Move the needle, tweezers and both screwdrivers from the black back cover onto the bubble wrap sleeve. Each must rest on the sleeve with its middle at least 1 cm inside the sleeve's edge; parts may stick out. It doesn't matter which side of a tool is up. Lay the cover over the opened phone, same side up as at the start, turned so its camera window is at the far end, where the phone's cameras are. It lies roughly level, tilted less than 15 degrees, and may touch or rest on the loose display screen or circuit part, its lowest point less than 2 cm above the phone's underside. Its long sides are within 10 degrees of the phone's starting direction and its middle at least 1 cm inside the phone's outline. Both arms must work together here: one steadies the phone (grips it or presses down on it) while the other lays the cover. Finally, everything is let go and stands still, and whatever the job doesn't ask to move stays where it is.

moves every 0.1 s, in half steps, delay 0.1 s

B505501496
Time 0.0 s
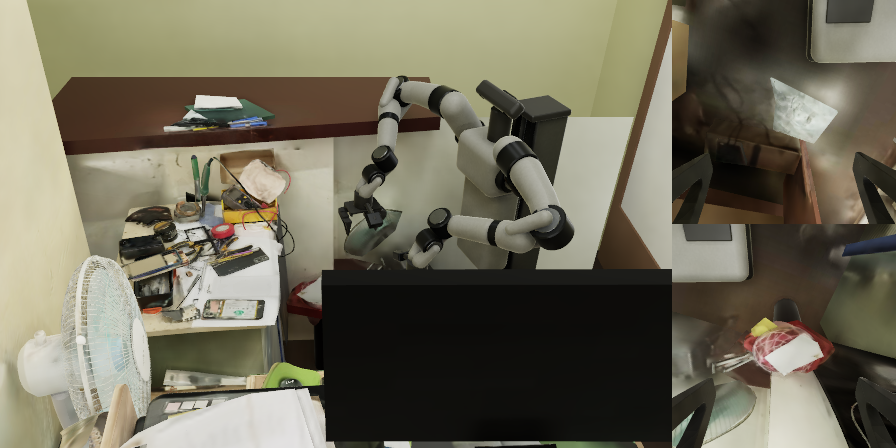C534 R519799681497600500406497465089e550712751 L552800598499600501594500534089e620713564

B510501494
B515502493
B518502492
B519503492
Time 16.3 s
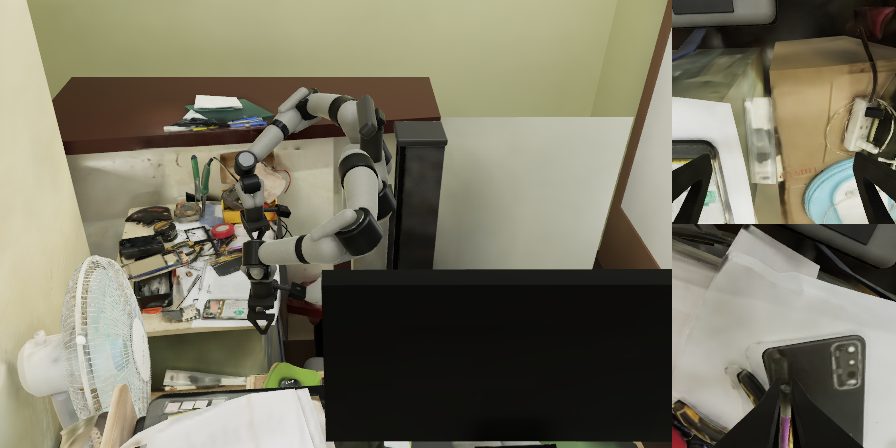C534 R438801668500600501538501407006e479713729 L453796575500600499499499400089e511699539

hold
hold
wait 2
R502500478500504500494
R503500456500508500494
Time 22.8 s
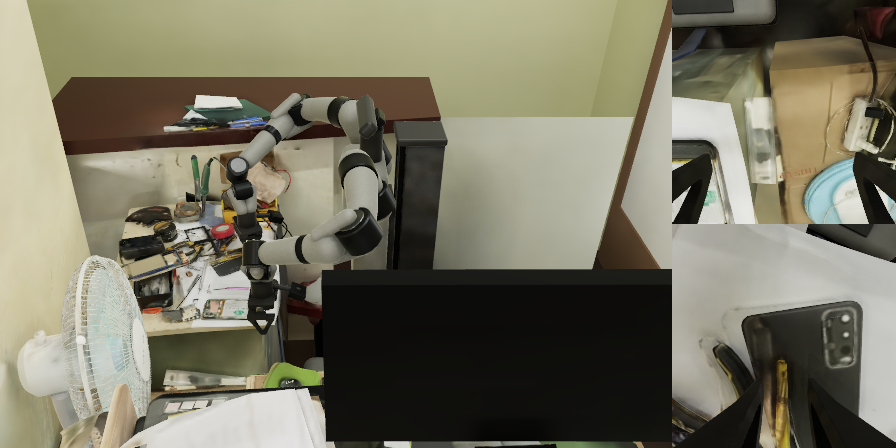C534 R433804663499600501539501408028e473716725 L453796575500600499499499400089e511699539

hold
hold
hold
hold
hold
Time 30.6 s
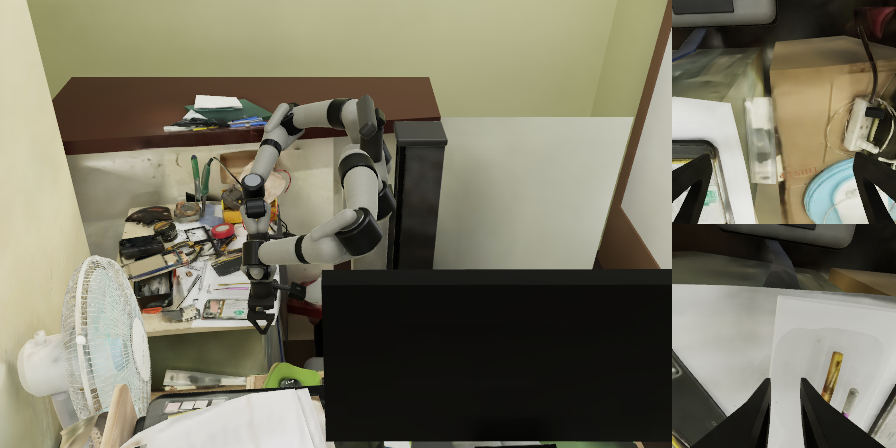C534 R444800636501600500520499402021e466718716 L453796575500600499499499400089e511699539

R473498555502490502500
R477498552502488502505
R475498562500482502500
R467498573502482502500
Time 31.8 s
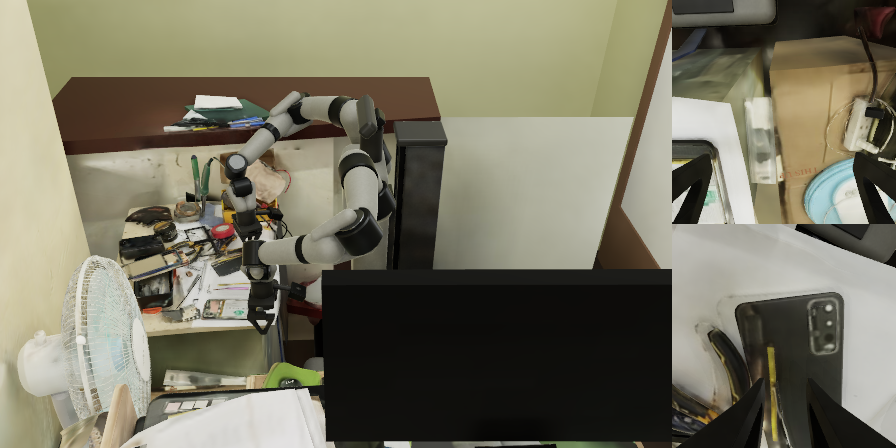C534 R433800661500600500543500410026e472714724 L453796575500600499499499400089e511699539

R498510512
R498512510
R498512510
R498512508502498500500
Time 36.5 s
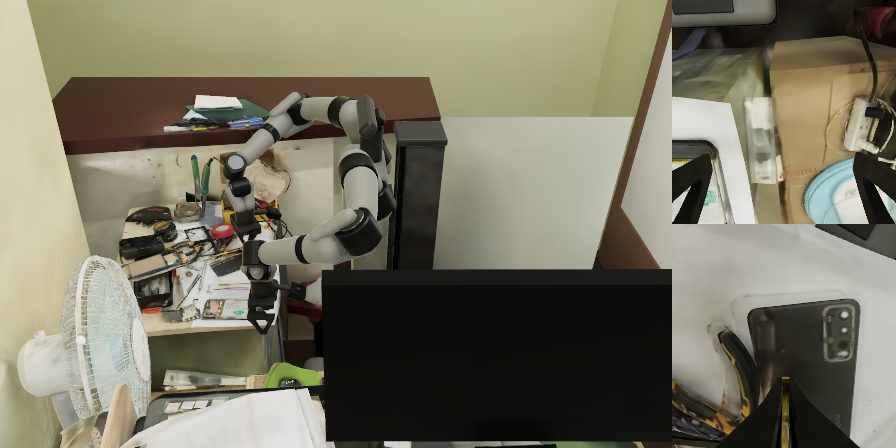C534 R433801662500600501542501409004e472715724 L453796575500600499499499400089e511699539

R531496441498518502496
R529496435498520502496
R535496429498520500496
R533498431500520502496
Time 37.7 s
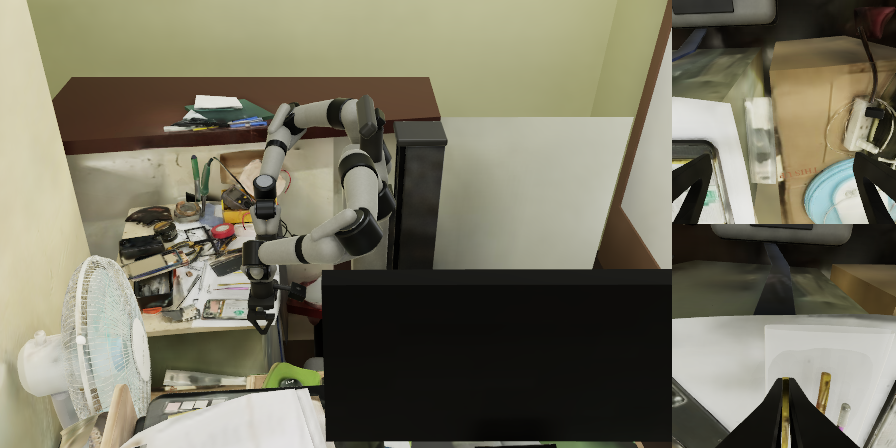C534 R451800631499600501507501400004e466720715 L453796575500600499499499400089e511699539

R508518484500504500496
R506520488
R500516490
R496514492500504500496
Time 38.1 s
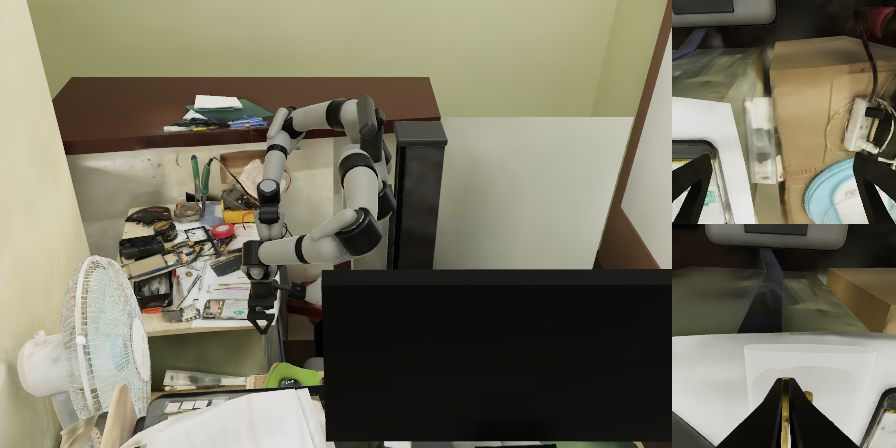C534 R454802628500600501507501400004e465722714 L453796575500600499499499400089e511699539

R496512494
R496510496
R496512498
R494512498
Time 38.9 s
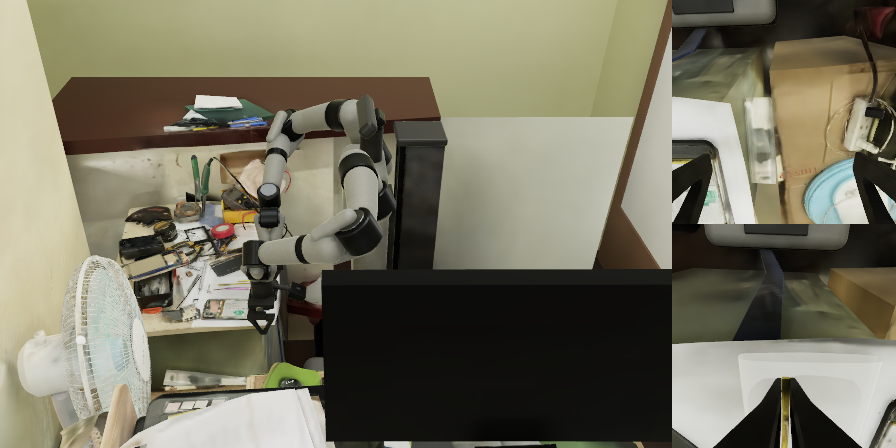C534 R454805629500600501505501400015e464723713 L453796575500600499499499400089e511699539

R496498496
R496498496
R494500496
R494500496
R494498496
R496498496
R496500498
hold
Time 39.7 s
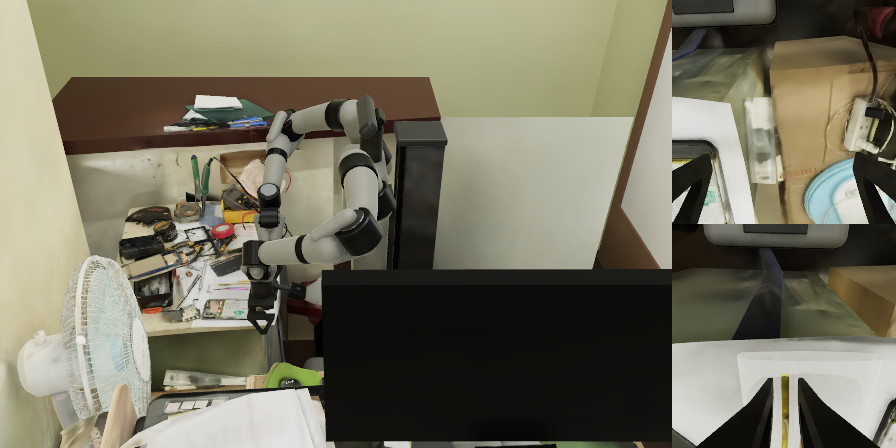C534 R453805628499600501504501400015e464723713 L453796575500600499499499400089e511699539

hold
R494482502
R490464506500498500500
R466466519500484500500
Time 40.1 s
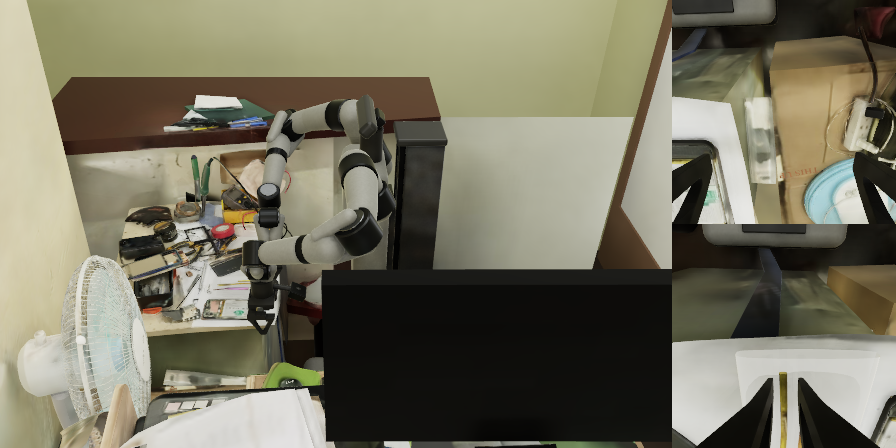C534 R452802628500600500504500400015e465722714 L453796575500600499499499400089e511699539

R445484537502474500500
R439500545504478500500
R441500543502478500507
R441496539500474500507
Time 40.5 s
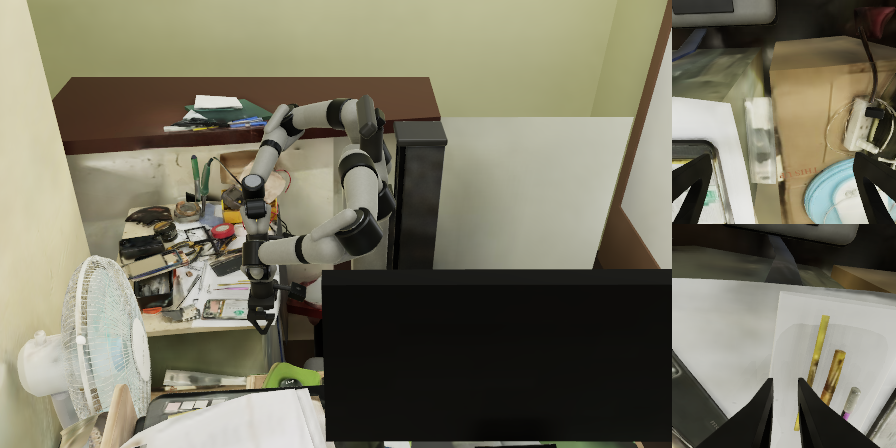C534 R444800633500600501520501402016e465719714 L453796575500600499499499400089e511699539

R433498541500476500505
R435498539500476500505
R439500537500474500500
R443498533500474500500
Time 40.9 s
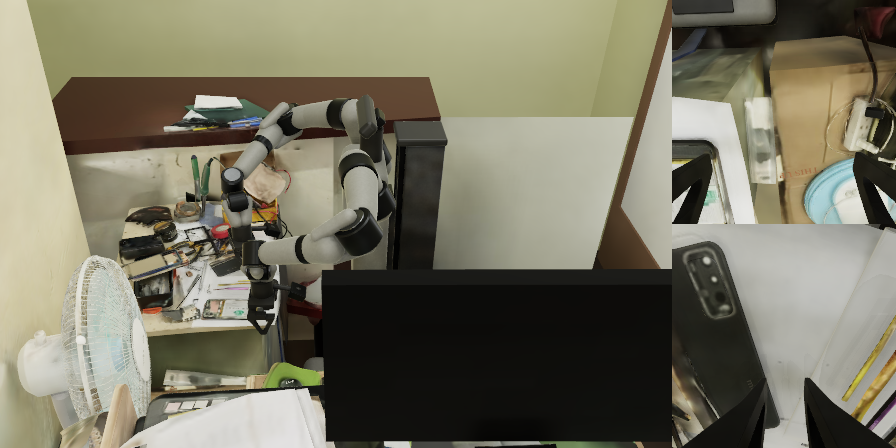C534 R429799643499600501539501408025e464719713 L453796575500600499499499400089e511699539

R449502531500476498500
R457502525500480498500
R468502519500484498500
R476502516500486498500
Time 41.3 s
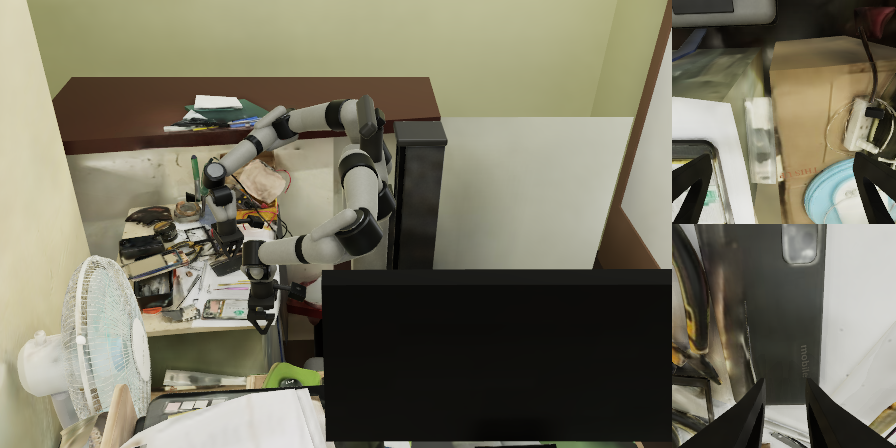C534 R419799649499600501551501414025e461721711 L453796575500600499499499400089e511699539

R480502514500488500500
R486502508500492500500
R494508504500494498500
R496512504
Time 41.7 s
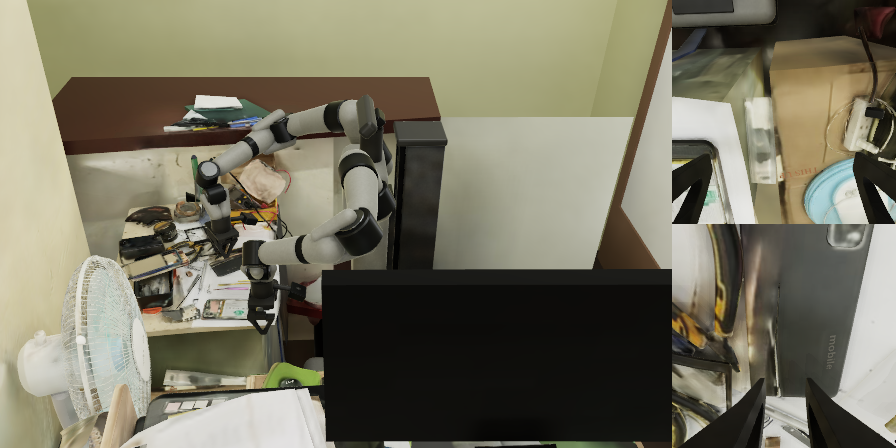C534 R415800651498600501556502417025e460724709 L453796575500600499499499400089e511699539

R498514504
R498512504500496498500e496498492
R498510502e496494492
R498508504
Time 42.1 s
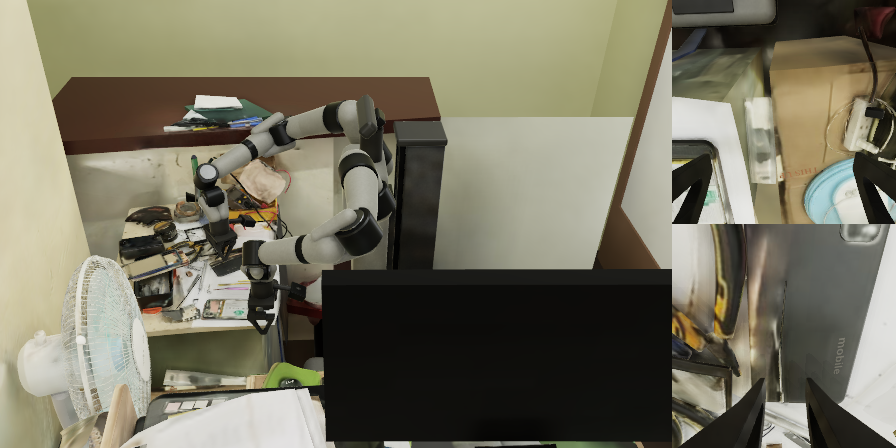C534 R415802652499600500557501418025e460725708 L453796575500600499499499400089e511699539

R496506502500496500500
R498506502
R502504502
hold
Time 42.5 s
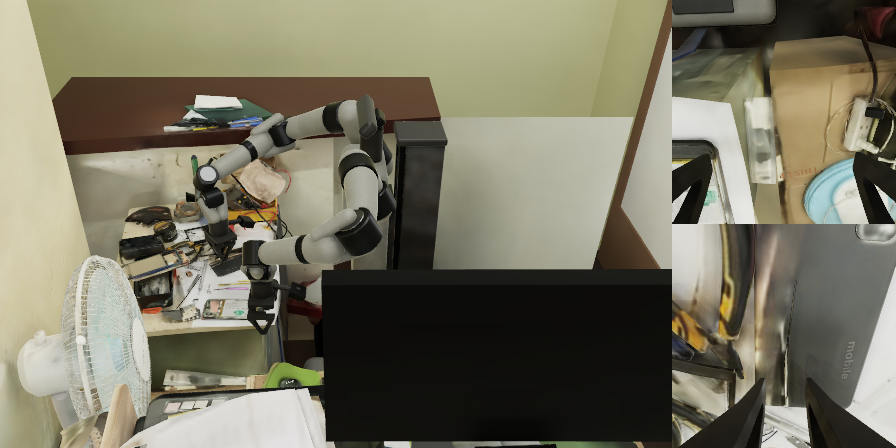C534 R414803652499600500558501419025e460726708 L453796575500600499499499400089e511699539

hold
hold
R504504502502500498489
R504508502500502500489
R502516502500502500494
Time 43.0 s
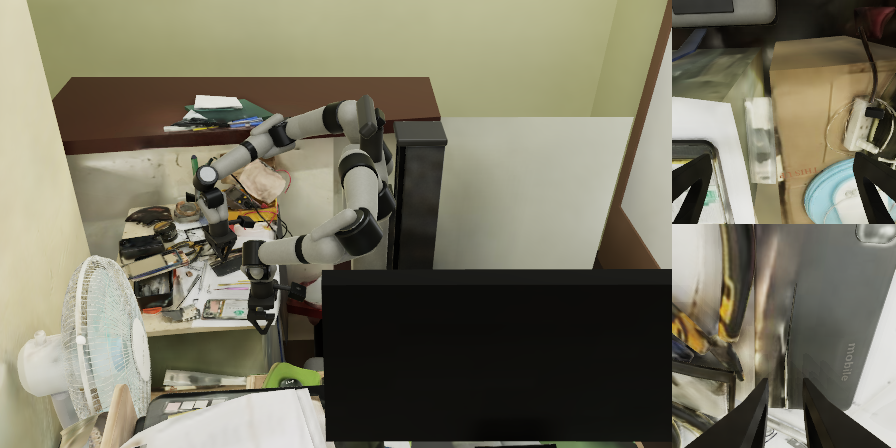C534 R414804652499600501558501419017e460726708 L453796575500600499499499400089e511699539

R502524500
R502522500500500500496
R500512498e498492494
R498506498500500500495e498484492
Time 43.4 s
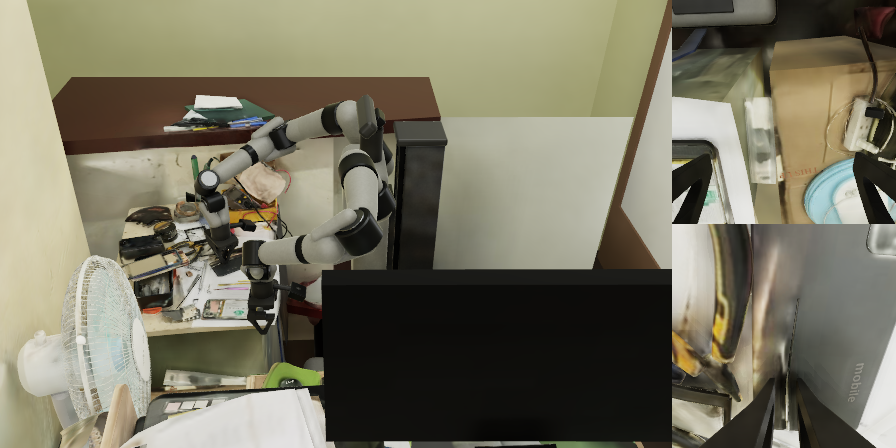C534 R415807652500600500558500419010e460728708 L453796575500600499499499400089e511699539

R498506500
R498504500502500500491
R500504502502500500493
R500504504
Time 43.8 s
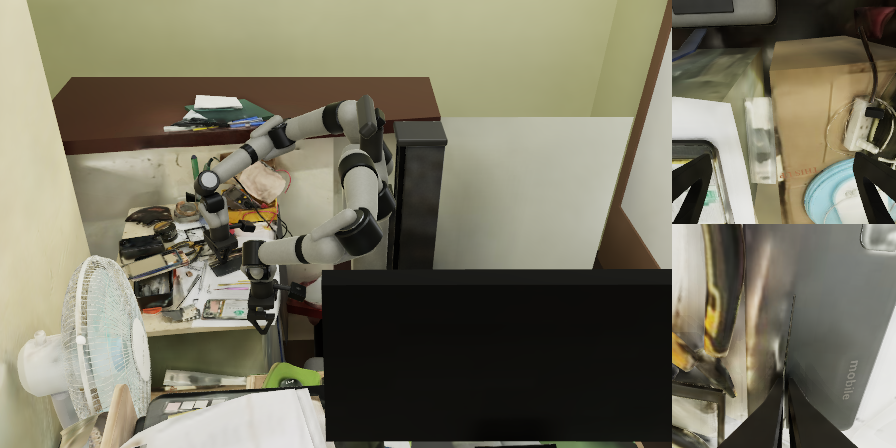C534 R414807652500600500558500419003e459726707 L453796575500600499499499400089e511699539

R500504506
R500504504
R500496504
R500488504
R502474502
R498462500
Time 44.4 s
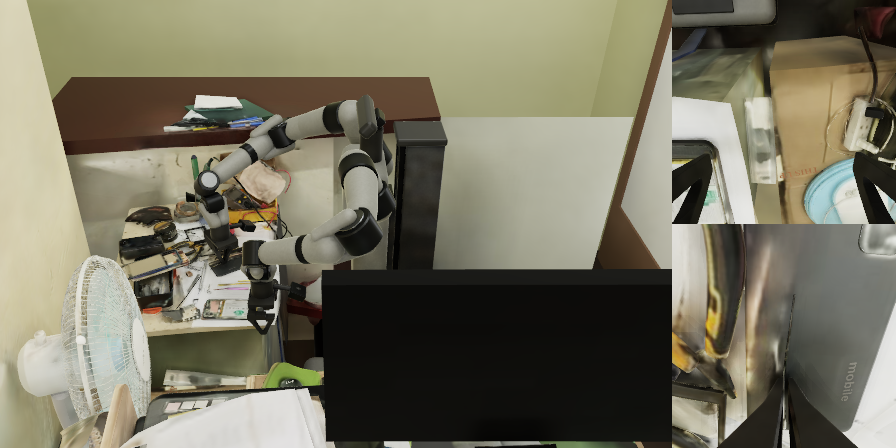C534 R415806652501600501559500419003e459724707 L453796575500600499499499400089e511699539

R496462500e502460500
R496472500e502464498
R500482496
R496488496
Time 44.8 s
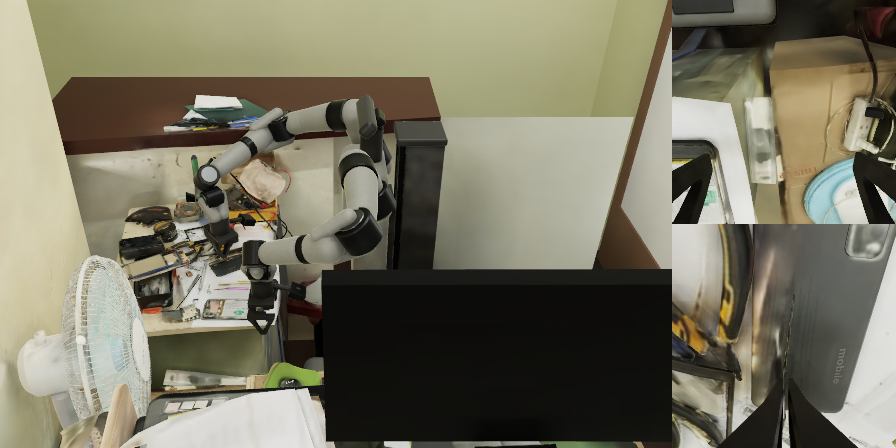C534 R415802652500600502559502419003e459720706 L453796575500600499499499400089e511699539

R500494496
R500496496
R500496496
R500496496
R498496496
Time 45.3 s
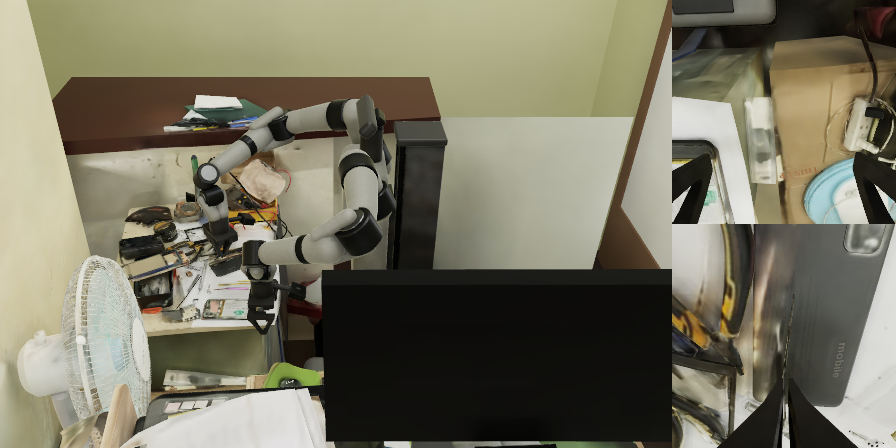C534 R415801652500600501559501419003e459719706 L453796575500600499499499400089e511699539

hold
hold
R508498480500514502497
R517498460500526502497
R517496456502532502497
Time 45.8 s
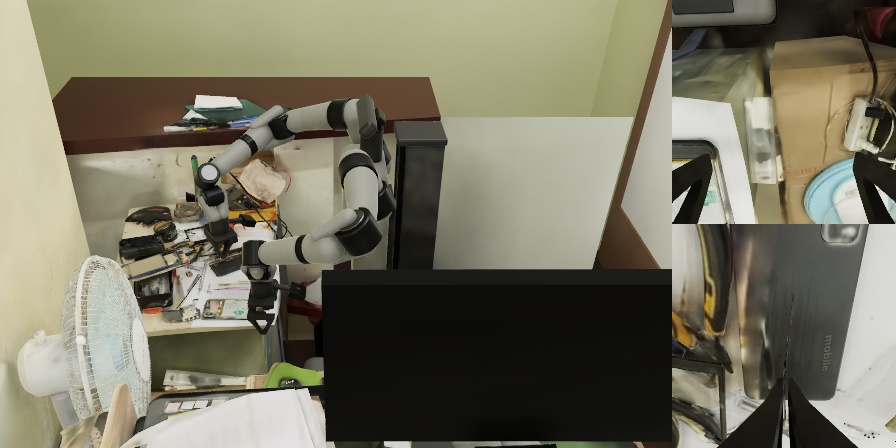C534 R416801649500600500549500413003e460717706 L453796575500600499499499400089e511699539

R517492448502534502497
R523494442502534500497
R525496442502532500497
R517498466502518500497
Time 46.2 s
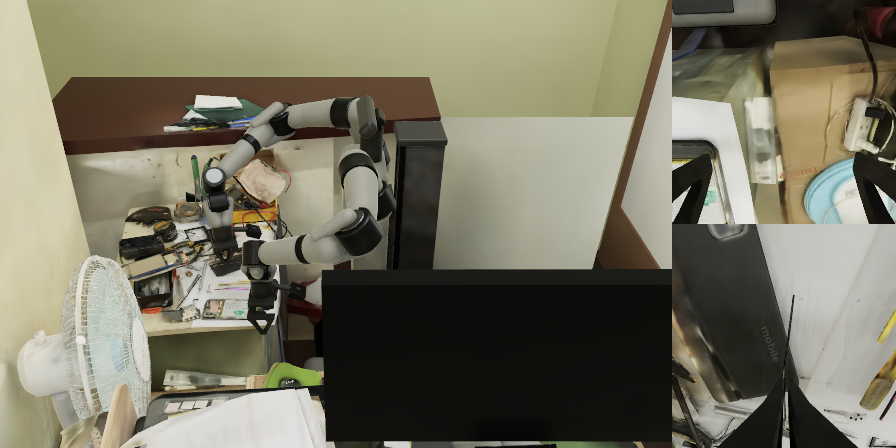C534 R419800640500600500528500404003e460713704 L453796575500600499499499400089e511699539

R515500470502516500497
R515502470502522500497
R521502466500518500497
R517508474500510500497
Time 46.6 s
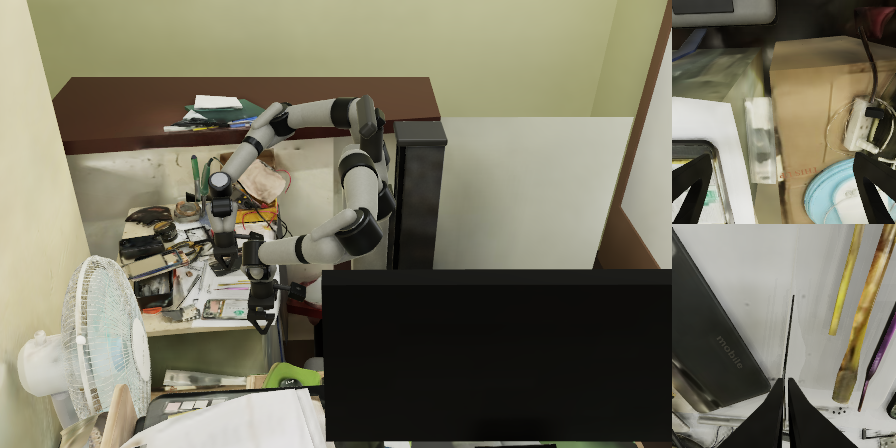C534 R421800633499600500512500401003e460713703 L453796575500600499499499400089e511699539

R508516488
R508520492502502498497
R508520494
R506518496502502500497
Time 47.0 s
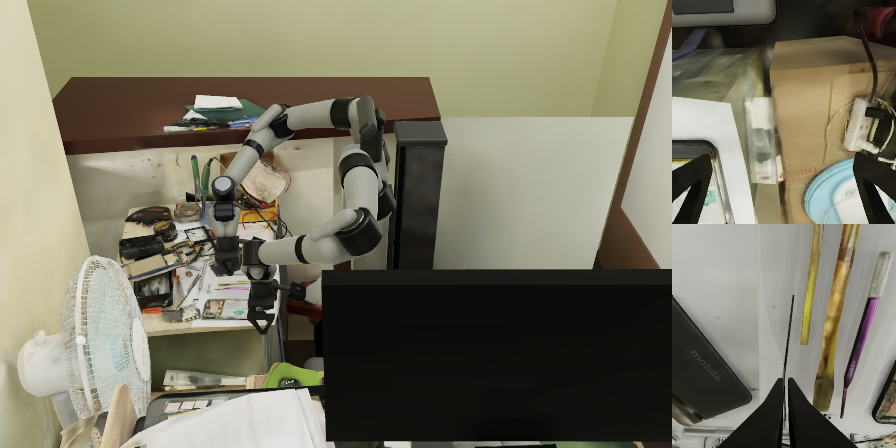C534 R423802629500600499509499400003e459714702 L453796575500600499499499400089e511699539

R502514500
R504512500
R504512498
R504512500
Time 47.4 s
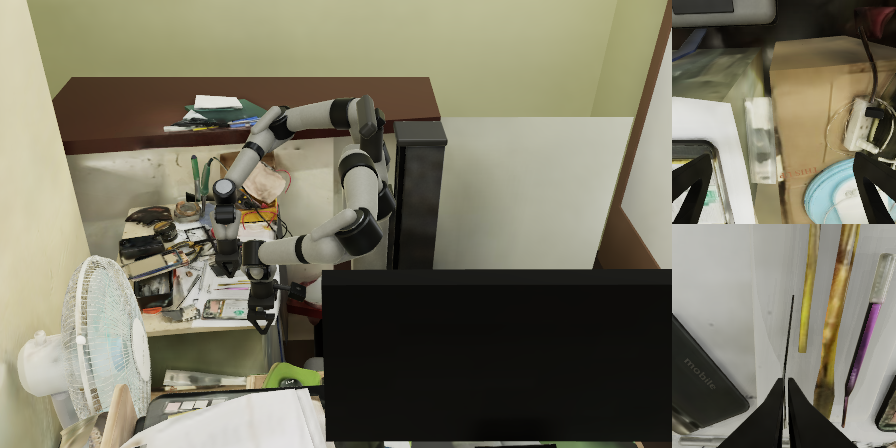C534 R423803630499600500508500400003e459715702 L453796575500600499499499400089e511699539

R502512500
R500508502502500500514
R502506500502500500513
R502502500502500500511
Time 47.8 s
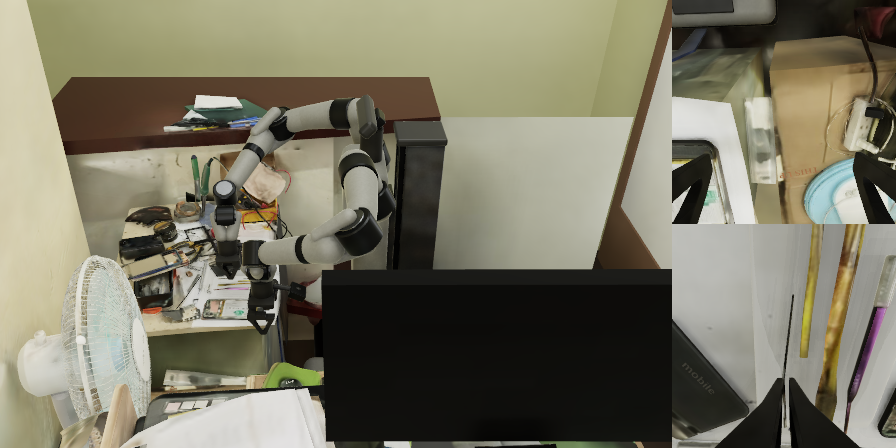C534 R423804630499600500507500400009e459716702 L453796575500600499499499400089e511699539

R504500500
hold
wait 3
R502488500
R502476500
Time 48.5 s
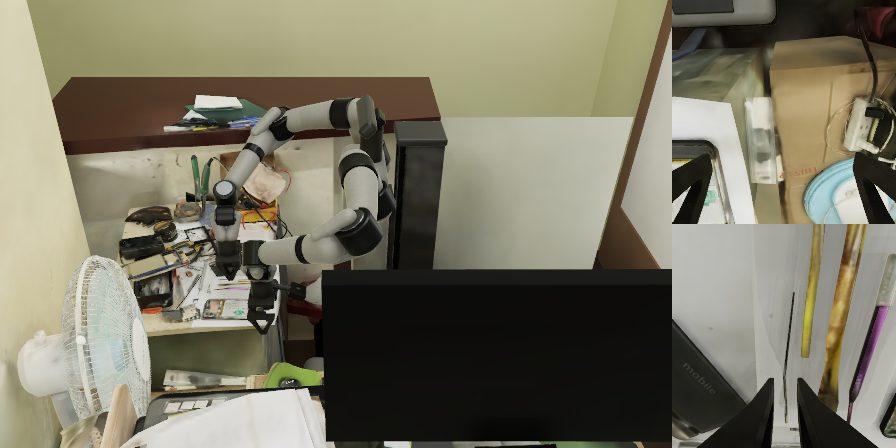C534 R423804630500600501507501400014e459715702 L453796575500600499499499400089e511699539

R500466498500514500509
R500464498500532500509
R496476502500566502519
R496490504500590502515
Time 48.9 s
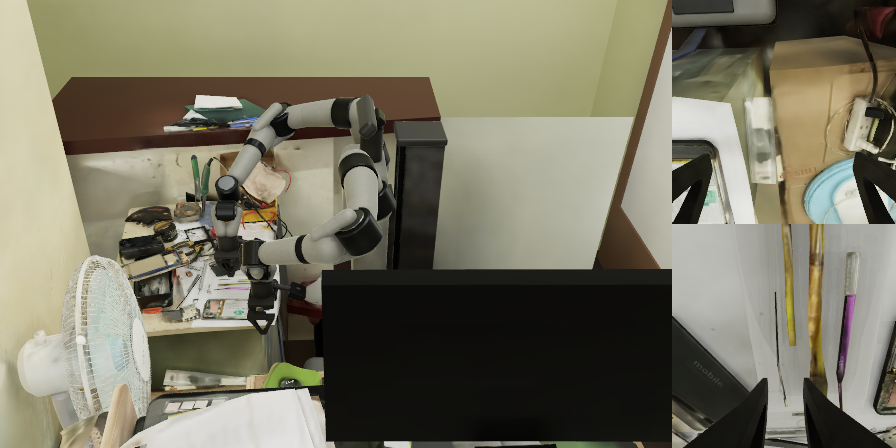C534 R423798628499600500481500402028e460713703 L453796575500600499499499400089e511699539

R504502508500598498522
R504502506500598498514
R506502500500596498521
R506502494498596500515
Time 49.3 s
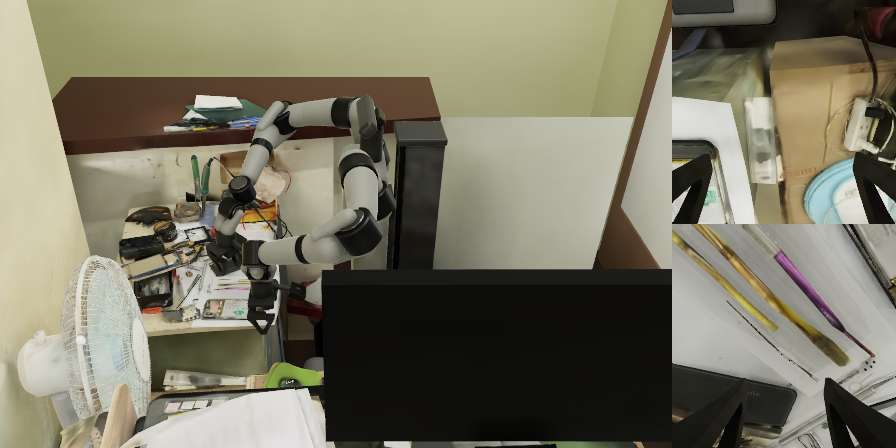C534 R423798632500600503420501440054e460715703 L453796575500600499499499400089e511699539

R508500484496596500522
R504498484496596502515
R506502486498596500521
R506500478494592498514
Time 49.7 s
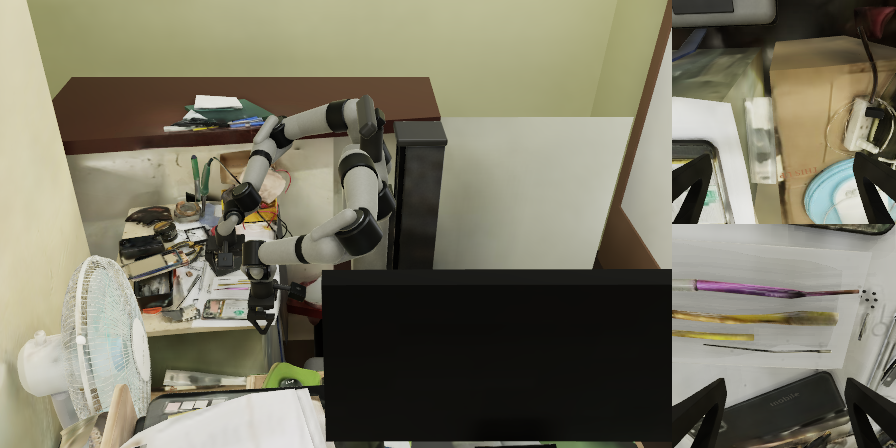C534 R423797631499600501400499507081e457724698 L453796575500600499499499400089e511699539

R508508486496554498508
R512498522500550500500e500498506 L500502508500500500478
R517488550500556502500e512394518 L498502518500500500478
R517488544498544502500e514386516 L498502516500500500488
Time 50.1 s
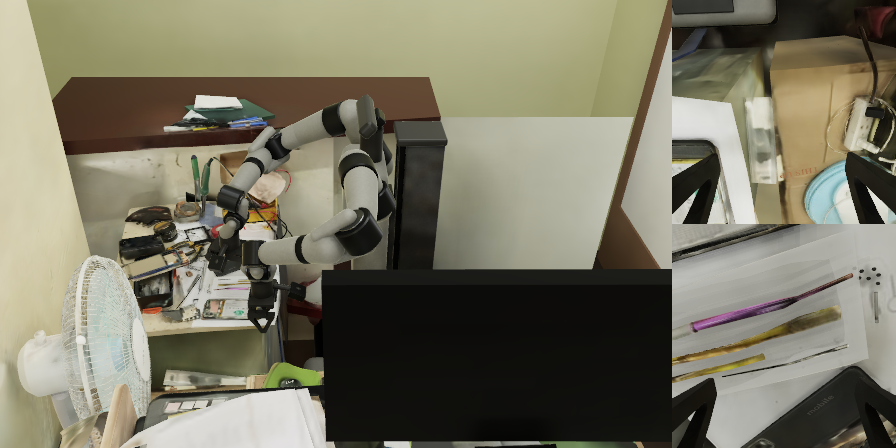C534 R427800630502600500404502527088e456727695 L453796576500600499499499400072e510699539

R504480574504550506500e526366523 L499502526500500500479
R494476584504548510500e537372525 L499504534500500500479
R504484580502536508500 L501506546500502498488
R499488542500518508500 L501504530
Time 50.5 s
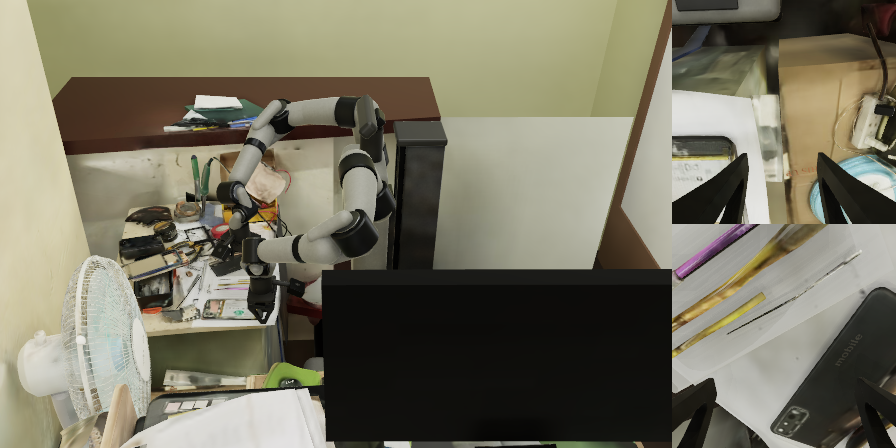C534 R432799644502600500417501555088e461705698 L452796582500600499499499400043e508700539

R509492538500516504500e526450511 L499506530500500500479
R519496550498522504500e534442511 L499506538500498500479
R525494560500526504500 L501508550502500498488
R507490538498518504500 L501506536
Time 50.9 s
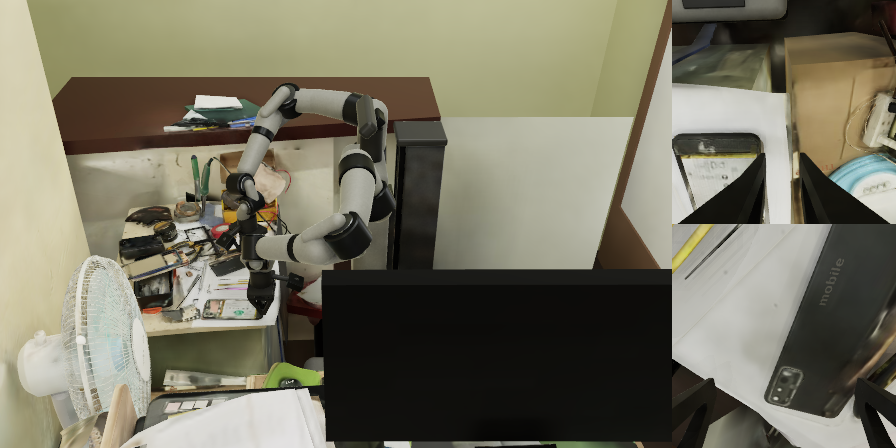C534 R436799653501600501424501565088e466696701 L451797587499600499499499400021e505702539

R505494530498520504500 L501506532500502500478
R511500532498524504500e524464496 L503506536500500500478
R513500538502524502500e524464492 L505506540500500498490
R500494518500514504500 L505506528
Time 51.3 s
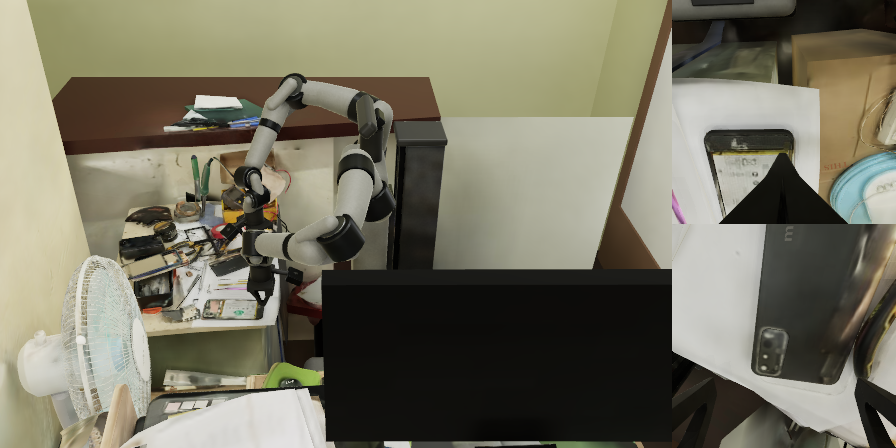C534 R440799663501600502437499577088e471690703 L450797595499600499499499400000e501704540

R496502502498508504500 L506510522
R500512500498506502500e500488480 L506512520
R500512502e500486474 L506510518
R496508496500502502500 L506512510
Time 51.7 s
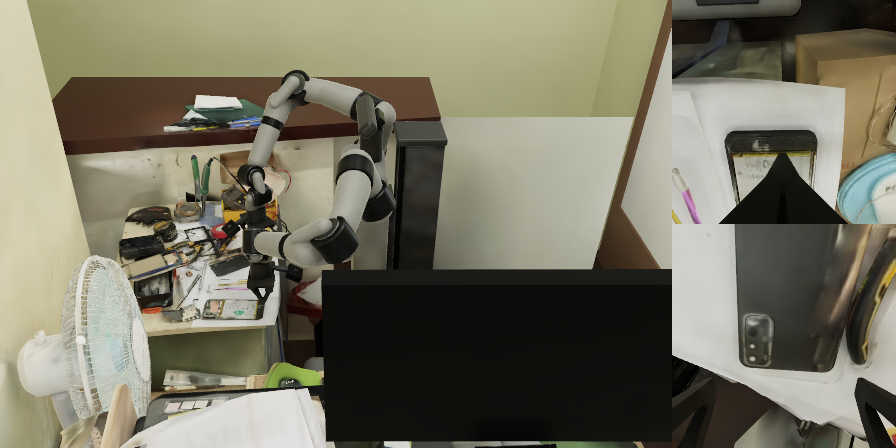C534 R442801665502600501440500580088e472688701 L449799598499600499499499400000e498706540

R486502490498504506500 L506514504
R492508496 L506516500
R492506496 L504512500
R494508498500504502500e496498488 L504512500
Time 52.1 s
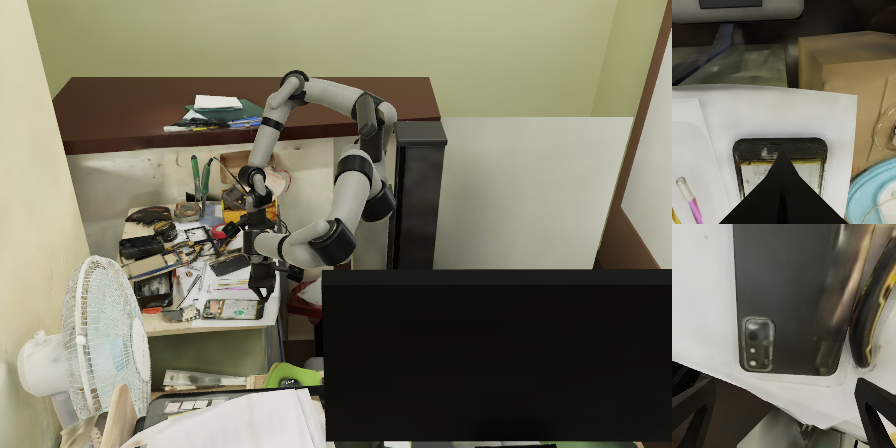C534 R441802663500600500441500581088e472687699 L450800599500600500498500400000e497707540

R492508498e496498486 L504514500
R492506498500504502500 L504514500
R492502494 L502510500
R492500498 L500506500
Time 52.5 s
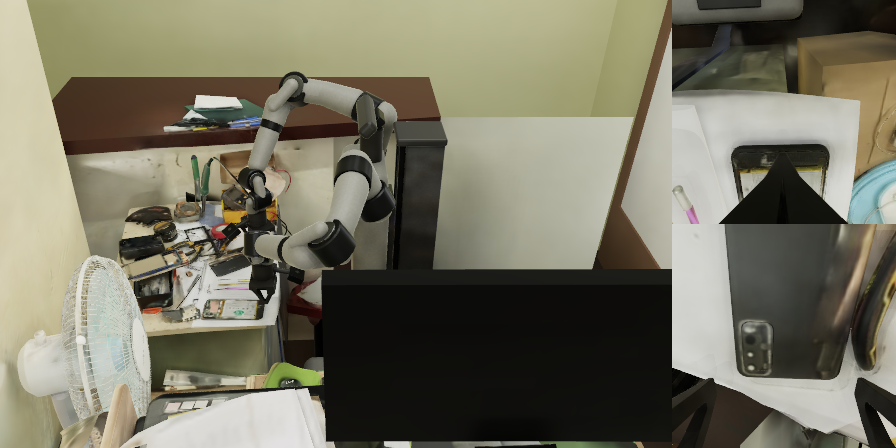C534 R441803663501600501443500582088e471687698 L451802599500600499498499400000e497707540

R492500498 L500506500
R494500498 L500506500
R494500498 L500504500
R496500498
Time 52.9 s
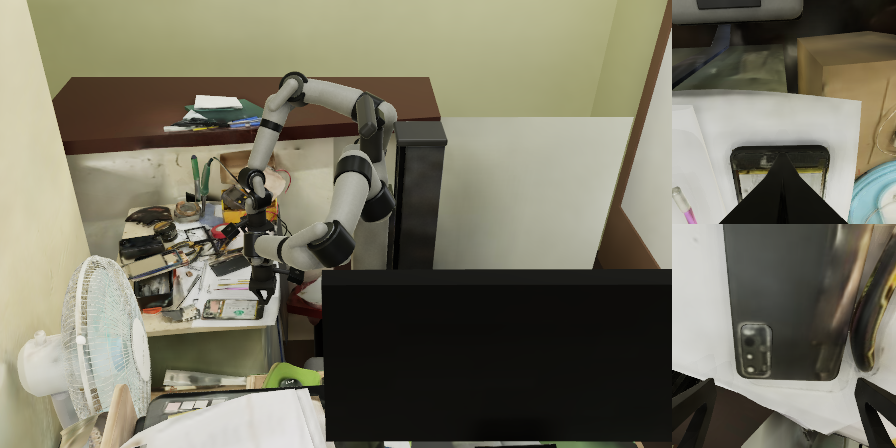C534 R440803663500600500443500582088e471687698 L451802599500600499498499400000e497708540

R496500498
hold
hold
hold
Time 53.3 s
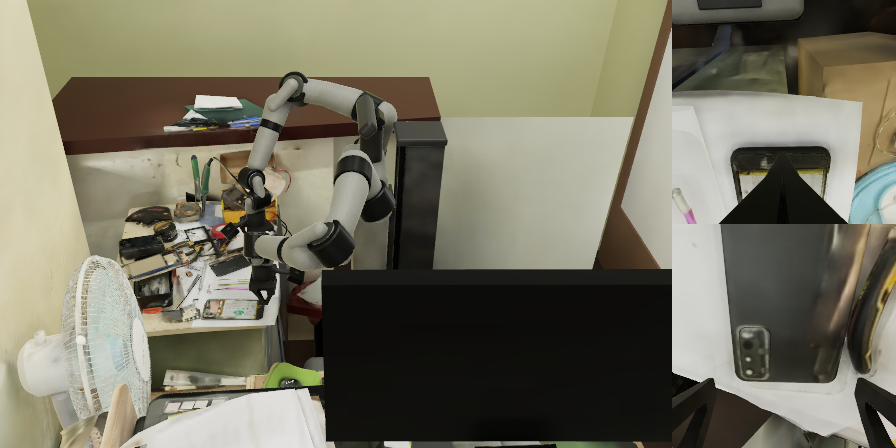C534 R440803663499600500444500583088e471687698 L451802599500600499498499400000e497708540

hold
R504504500
R510508500500502500500
R512514500
R512518504500504498500
R510514502
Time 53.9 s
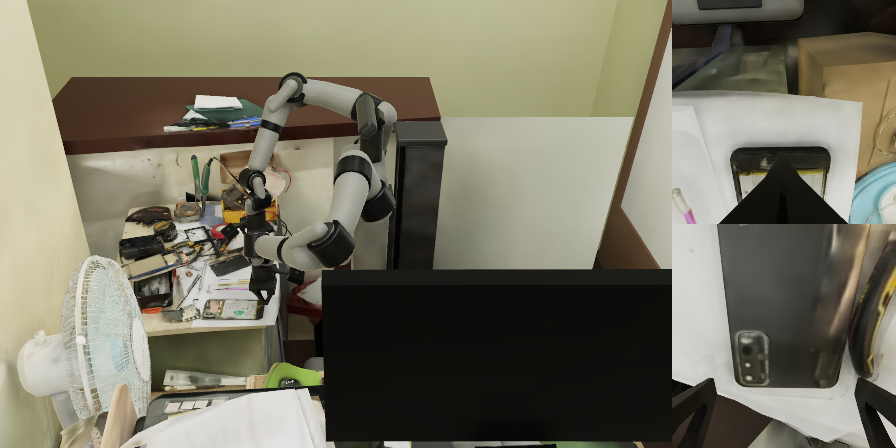C534 R440805663499600499445500584088e471688698 L451802599500600499498499400000e497708540

R506512502
R504512502
R506512502502502500500
R502512506
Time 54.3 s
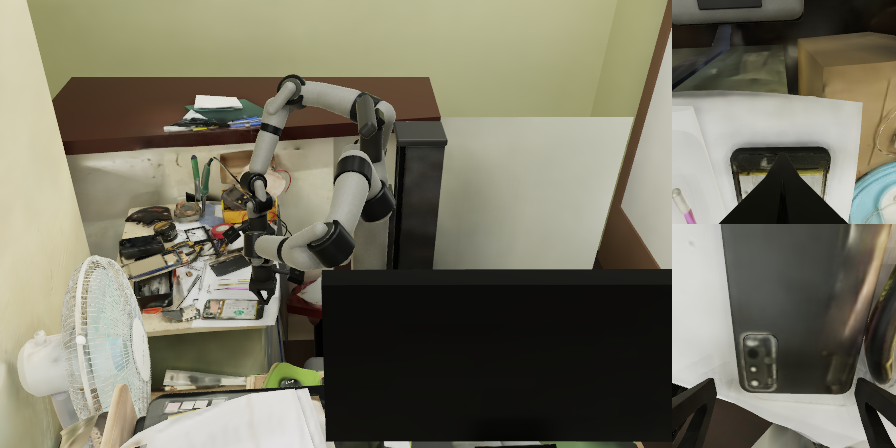C534 R441807663499600499446501584088e470690698 L451802599500600499498499400000e497708540

R502512504
R502512506
R502510504
R502506504502502498495
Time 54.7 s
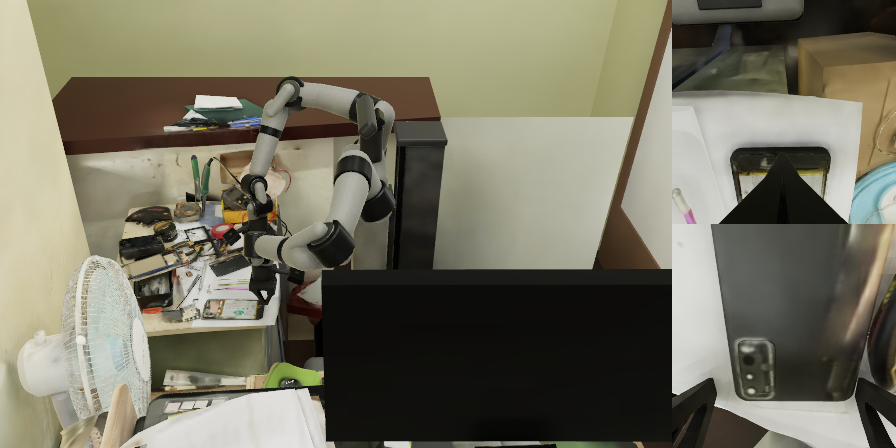C534 R441808663499600499447500585088e469691698 L451802599500600499498499400000e497708540

R500502502500500500495
R500502504500500500493
R502502502500500500493
R504502502500500500493
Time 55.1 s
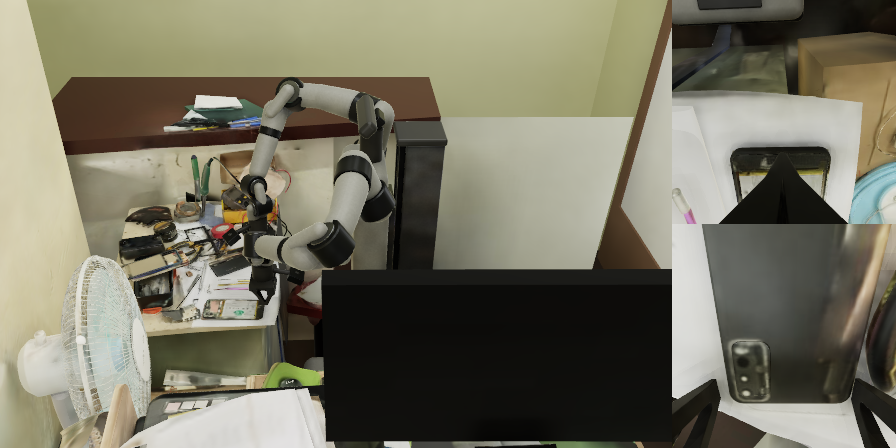C534 R441808663499600500447500585079e469691698 L451802599500600499498499400000e497708540

R504502502500500500493
R502502502500500500493
R502502502500500500495
R502502502500500500495
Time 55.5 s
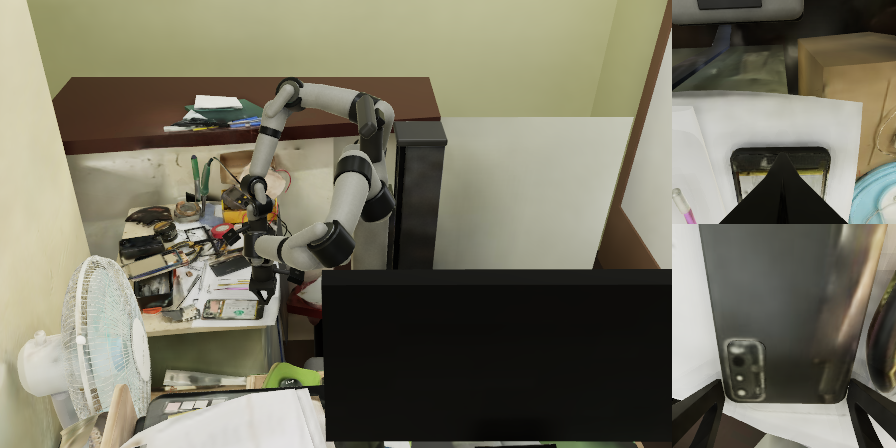C534 R441808663499600499447500585076e469691698 L451802599500600499498499400000e497708540

R502502502500500500506
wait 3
R502488500500500500490
R502476496
R498464494500490500490
R492458494502480498490
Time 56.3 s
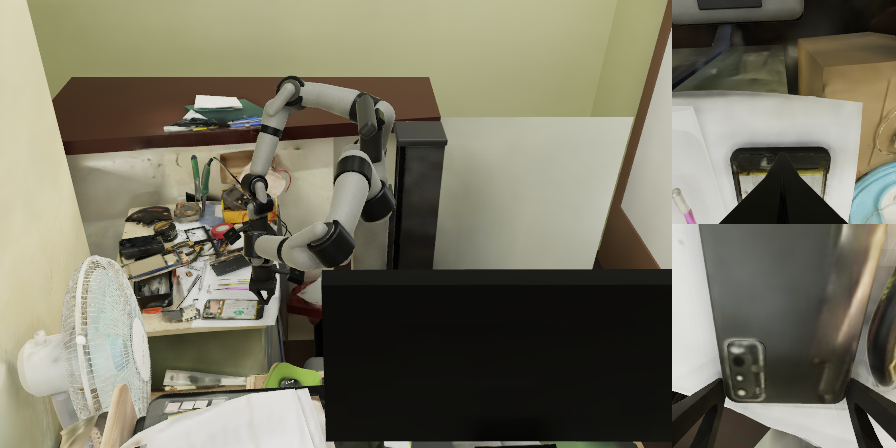C534 R441806663499600500445500584076e470689698 L451802599500600499498499400000e497708540

R484460494500468500490
R480468496500462500490
R480480496500460500490
R478486492500460500490
